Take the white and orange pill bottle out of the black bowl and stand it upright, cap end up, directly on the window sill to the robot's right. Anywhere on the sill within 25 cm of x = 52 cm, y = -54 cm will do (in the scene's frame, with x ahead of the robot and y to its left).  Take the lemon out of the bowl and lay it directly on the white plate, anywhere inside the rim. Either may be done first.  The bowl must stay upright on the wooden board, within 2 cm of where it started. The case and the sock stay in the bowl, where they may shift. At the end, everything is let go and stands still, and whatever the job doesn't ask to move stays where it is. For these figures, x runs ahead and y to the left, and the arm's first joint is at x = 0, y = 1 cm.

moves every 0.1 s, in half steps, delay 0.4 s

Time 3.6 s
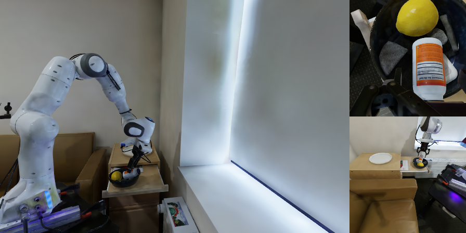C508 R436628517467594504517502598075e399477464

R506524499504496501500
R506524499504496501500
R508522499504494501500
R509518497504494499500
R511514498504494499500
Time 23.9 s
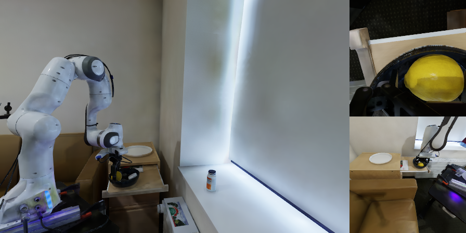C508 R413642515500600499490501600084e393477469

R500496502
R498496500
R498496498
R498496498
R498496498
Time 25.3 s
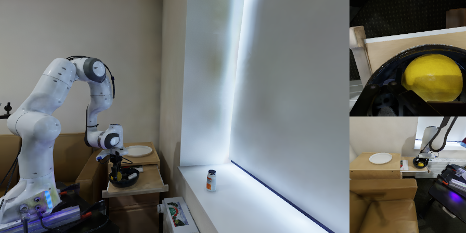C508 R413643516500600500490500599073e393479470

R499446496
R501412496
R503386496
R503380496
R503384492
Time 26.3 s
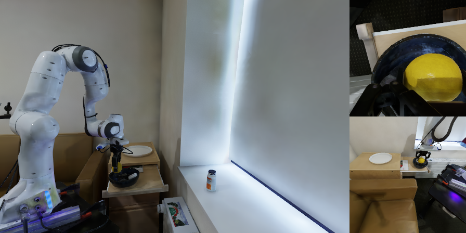C508 R414626517501600500491500600070e388468458

R502496502
R501496504
R501496504
R501496504
hold
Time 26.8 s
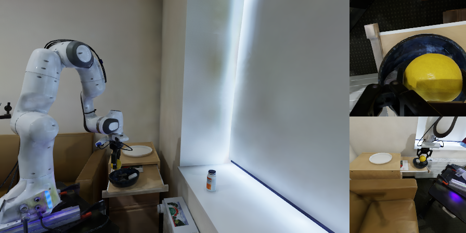C508 R414622516500600500490500600070e386465453

hold
hold
hold
hold
R503502531500498498490
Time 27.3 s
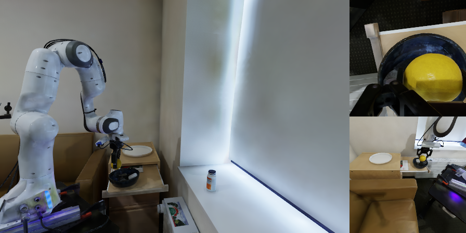C508 R414621516500600500490500599070e386465452

R504502558
R504504584503490496490
R503510598505484495490
R502518604506474491490
R505524602506468489490
R507526603506466489490
R511528603508464487490
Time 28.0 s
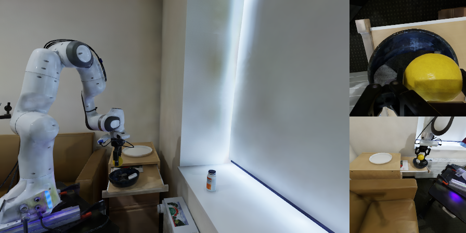C508 R414618523501600502487498599070e385466454

R514528606508462487490
R514528608511462486490
R514528608511462486490
R512528610513460486490
R512528610513460486490
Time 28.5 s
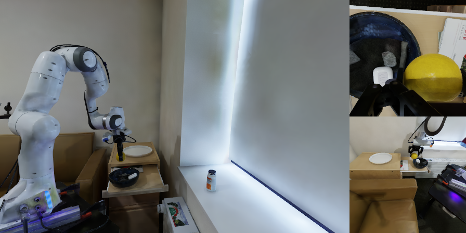C508 R414618540505600507468495595070e387470460

R512528610513460486490
R512528610513460486490
R511528612513460486490
R509530611513460486490
R507530613513460486490
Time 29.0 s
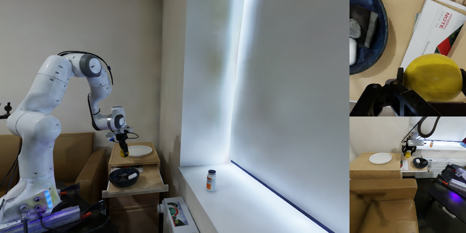C508 R416617558510598515447492585070e389475468

R505530612513460486490
R503530614513460486490
R501530614513460486490
R500532616515460486490
R500532616515458486490
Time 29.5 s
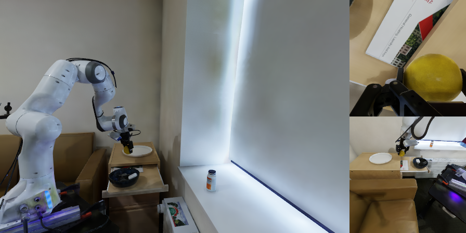C508 R418617575513596524429492569070e391482474

R500532616515458486490
R500532616515458486490
R500532616514460488490
R503532614514462488490
R505534612512466490490
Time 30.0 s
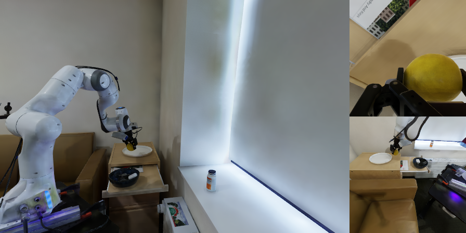C508 R419617592514594532415494553070e393489480

R505536612510472492490
R503538612507478493490
R503548610505486495490
R502558606505492497490
R500558581502496498490
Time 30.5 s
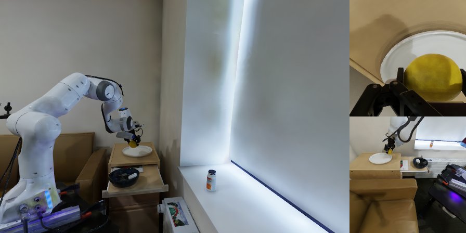C508 R419616610512590542405498531070e397501486

R497572566
R493578554
R492580547
R489570539
R489566531
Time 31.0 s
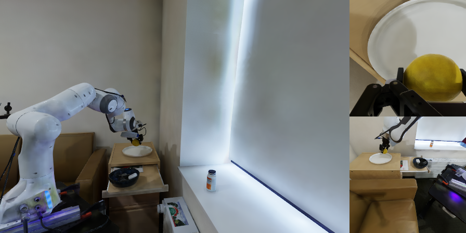C508 R421619627510589544403500524070e398518492

R488560522
R487556516
R486554512
R484552509
R485552507
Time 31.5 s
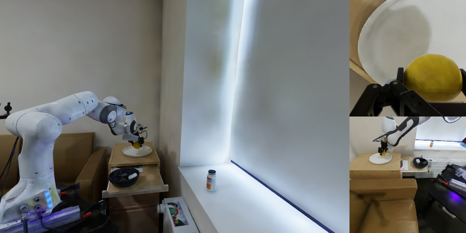C508 R422626632510589544403499524070e397530495

R483552507
R483548507
R483542505
R481538505
R481534503
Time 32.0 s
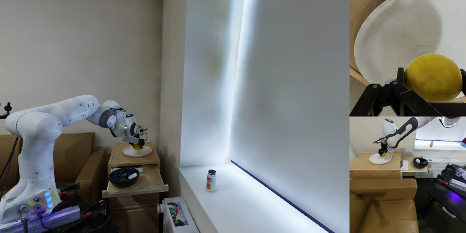C508 R423630634510589545403499524070e396536496

R481532503
R481532503
R483530503
R491522503
R500510502
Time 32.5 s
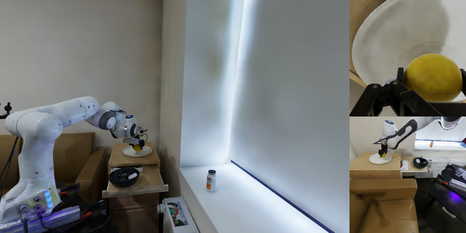C508 R423632634510589545403499524070e395539496

R502504500
R502504498
R502504498
R502502498
R502502498
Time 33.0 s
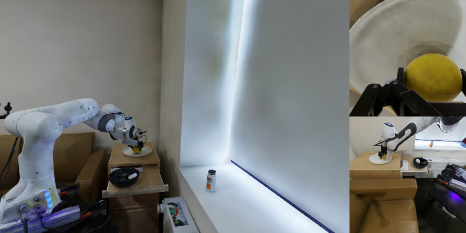C508 R420635635510589545403499523070e394542496

R502502498
R502502498
R502502498
R502502498
R501502496
R501502496500500500515
R501502496500500500514
R497476483500500500515
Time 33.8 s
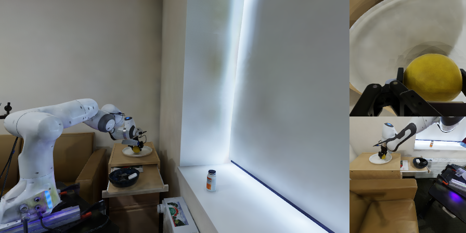C508 R420635635510589545403500523070e394542497

R493448470500500500508
R485414455
R484386438
R484380428494502501500
R481384422492502501500
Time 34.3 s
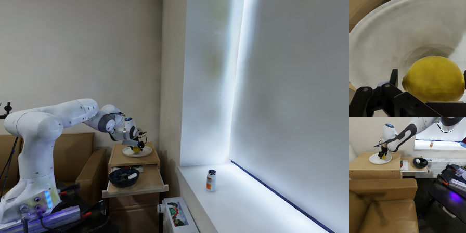C508 R421636635511588547402500522084e394540496

R482418430492502501500
R482450442492500501500
R481474456494500499500
R483486469
R484488477
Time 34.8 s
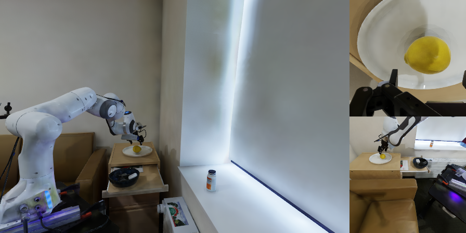C508 R420620630510587548402499522084e397523494

R487484483
R488482486
R492484490
R495490493
R496498497
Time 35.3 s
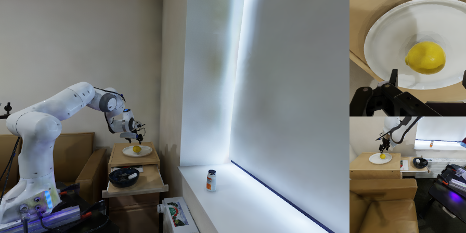C508 R419618625510588546402500522084e398514492

R498504500
R500506502
R499504504
R499504506
R499504506
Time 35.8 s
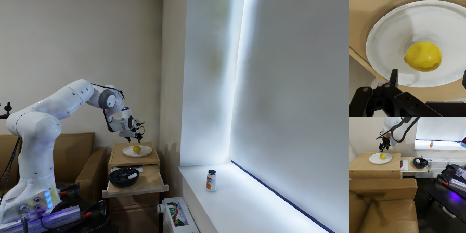C508 R418615624511588546403501522084e397511490

R501504506
R501504504
R503504505
R503504505
R501504506
R501502506
R501502506
R501500504
R501500504
hold
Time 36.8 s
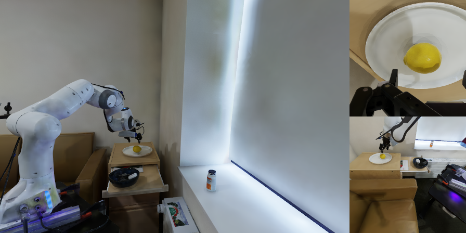C508 R418616623511588545403500522084e397511490

hold
hold
hold
hold
